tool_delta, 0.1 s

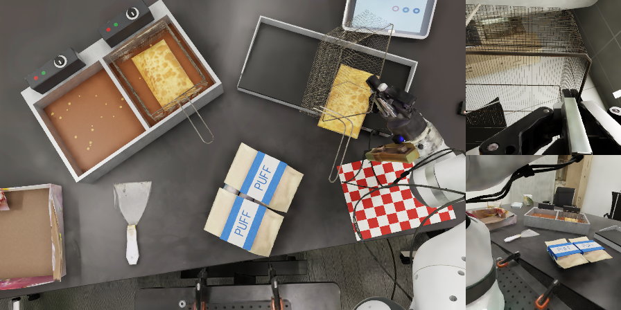R 287 776 271, -67 -37 65, 37 -92 -14, 5. Camera 1072, -5 99 13, 100 5 0

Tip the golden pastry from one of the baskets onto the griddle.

R511489519501500504496
